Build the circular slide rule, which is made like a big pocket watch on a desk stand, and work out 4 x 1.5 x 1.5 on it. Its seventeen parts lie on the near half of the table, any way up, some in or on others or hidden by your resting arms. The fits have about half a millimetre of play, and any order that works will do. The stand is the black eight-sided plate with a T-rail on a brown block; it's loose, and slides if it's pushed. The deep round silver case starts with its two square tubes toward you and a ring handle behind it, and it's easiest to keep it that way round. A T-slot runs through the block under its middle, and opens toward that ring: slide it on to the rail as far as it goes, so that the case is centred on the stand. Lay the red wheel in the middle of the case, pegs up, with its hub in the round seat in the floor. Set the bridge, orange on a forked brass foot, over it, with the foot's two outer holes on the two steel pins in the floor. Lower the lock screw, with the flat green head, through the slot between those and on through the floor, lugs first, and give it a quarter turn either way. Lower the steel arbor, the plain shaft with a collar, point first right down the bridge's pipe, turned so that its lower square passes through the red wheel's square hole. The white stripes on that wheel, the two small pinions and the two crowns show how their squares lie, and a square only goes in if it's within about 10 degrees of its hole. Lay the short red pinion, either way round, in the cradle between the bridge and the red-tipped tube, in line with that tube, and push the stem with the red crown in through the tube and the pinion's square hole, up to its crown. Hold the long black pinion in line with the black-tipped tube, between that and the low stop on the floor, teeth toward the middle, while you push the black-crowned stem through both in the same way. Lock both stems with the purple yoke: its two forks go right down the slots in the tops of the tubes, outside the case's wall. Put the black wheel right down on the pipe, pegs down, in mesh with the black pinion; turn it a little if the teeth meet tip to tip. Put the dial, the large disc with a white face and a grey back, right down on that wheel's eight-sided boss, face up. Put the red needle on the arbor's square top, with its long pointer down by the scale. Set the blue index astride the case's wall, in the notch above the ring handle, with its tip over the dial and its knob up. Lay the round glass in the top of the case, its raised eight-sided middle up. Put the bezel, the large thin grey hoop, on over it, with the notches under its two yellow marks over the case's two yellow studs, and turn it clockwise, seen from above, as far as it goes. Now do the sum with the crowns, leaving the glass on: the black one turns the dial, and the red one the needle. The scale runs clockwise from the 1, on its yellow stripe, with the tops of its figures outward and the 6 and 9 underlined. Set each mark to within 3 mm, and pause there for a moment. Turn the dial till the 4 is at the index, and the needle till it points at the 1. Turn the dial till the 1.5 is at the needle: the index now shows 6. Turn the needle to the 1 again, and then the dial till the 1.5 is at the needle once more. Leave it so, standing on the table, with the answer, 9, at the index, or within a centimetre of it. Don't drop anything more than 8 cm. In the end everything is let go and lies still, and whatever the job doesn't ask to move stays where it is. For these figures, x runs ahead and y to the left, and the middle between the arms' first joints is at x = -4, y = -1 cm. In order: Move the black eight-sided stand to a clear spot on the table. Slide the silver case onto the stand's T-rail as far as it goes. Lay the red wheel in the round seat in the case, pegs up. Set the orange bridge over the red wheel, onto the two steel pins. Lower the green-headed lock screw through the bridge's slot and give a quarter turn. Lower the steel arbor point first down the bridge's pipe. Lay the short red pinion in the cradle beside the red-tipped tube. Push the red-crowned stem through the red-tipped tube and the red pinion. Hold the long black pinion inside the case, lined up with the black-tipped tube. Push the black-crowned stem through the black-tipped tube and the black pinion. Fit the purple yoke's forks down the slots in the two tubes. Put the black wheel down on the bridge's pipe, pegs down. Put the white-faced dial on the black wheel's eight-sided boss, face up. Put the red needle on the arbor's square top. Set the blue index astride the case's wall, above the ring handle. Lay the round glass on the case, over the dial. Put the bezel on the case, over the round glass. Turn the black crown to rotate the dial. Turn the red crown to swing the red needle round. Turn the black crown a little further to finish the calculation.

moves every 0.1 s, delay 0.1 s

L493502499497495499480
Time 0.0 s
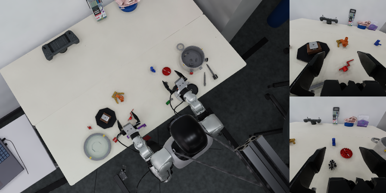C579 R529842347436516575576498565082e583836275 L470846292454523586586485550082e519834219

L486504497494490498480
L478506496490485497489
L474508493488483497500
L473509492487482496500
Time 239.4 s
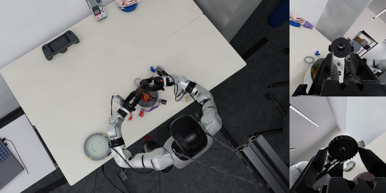C579 R496805324418451470443562554072e571820314 L490807315563494578559439448038e471810238

hold
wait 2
L504498506501501499500
L507498511
L509500513
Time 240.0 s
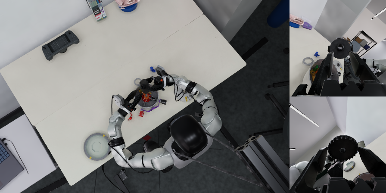C579 R496805324418451470443562554072e571819315 L491805317564491577558440445038e471810240

L505504508
L504504507
L505503507
L506502508
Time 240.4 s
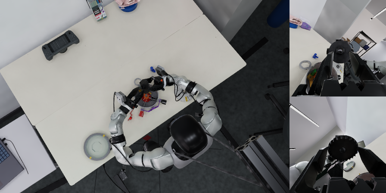C579 R496805324418451470443562554072e571819315 L493805319564492577558439446038e472811242

L505503506
L505503506
L505502507
L505502507
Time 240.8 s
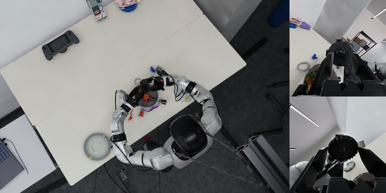C579 R496805324418451470443562554072e571819315 L495805322564492577558439446038e472811244

L503503504500500500474
L501503502500500500474
L500502501500500501486
L502502501500500500491
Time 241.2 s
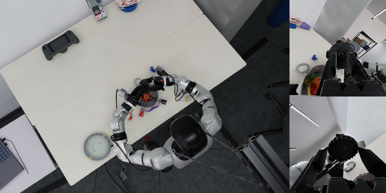C579 R496805324419451469442561554072e571819315 L495805323563492577558439446022e472812245

L502502501500500500491
L501502500500500500491
L501502500
L501502500
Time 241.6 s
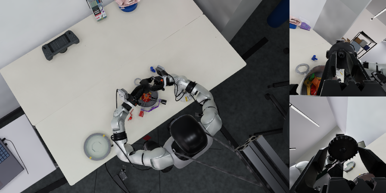C579 R496805324419451469442561554072e571819315 L495805323563492577558439446022e472812245

L501502500
hold
hold
hold
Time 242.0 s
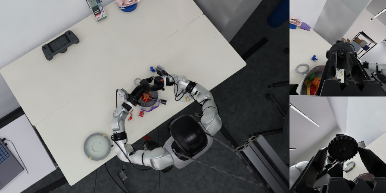C579 R496805324419451469443561554072e571819315 L495805323563491577558439446022e473812245

hold
R499500499500500500514
R499500499500500500509
R500500499500499500506
L498496500
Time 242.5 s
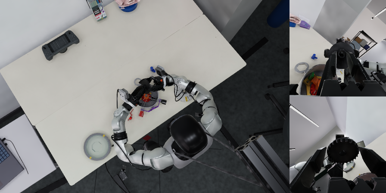C579 R496805324418451470443562554080e571819315 L496806323564493577558439446022e473812245

L498496500
L498496500
L498497500
L498498500
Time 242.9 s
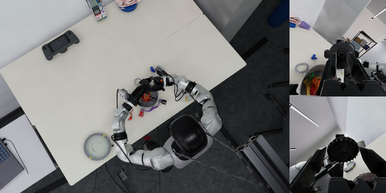C579 R496805324419451469443562554080e571819315 L496806323564492577558439446022e473812245

R506503502
R511507504
R520513507501500498500
R525518509502500496500
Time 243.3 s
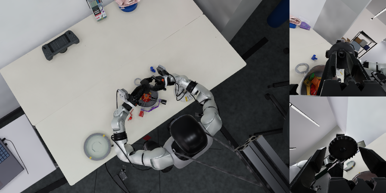C579 R499806325419451469442561554080e574818315 L496806323563492577558439446022e473812245

R525519507506499491467
R521518503510497486467
R519518500512496483479 L501504499498500507490
R518517497513496482500 L502508498495500513490
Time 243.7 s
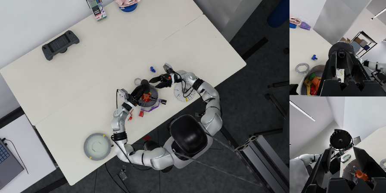C579 R508813328413468463451563560048e580815316 L495806323563493577559439446022e472811245

R517515497513496482500 L505513498493501519490
R517515499514496482500 L507516497492501521490
R516516499513496482500 L506517497492501522490
R517516499513496482500 L506517496492501522490
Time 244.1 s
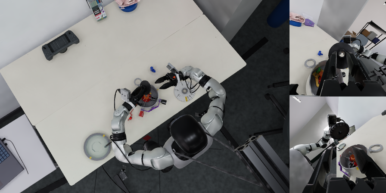C579 R514818328411494455461562568047e586808318 L496809322563514577572451451022e470807245

R518515499513496482500 L505517497492501521490
R518515500514496482500 L504518496491501521490
R518516501514496482500 L503518496491501522490
R518517501514497481500 L502518496492500522490
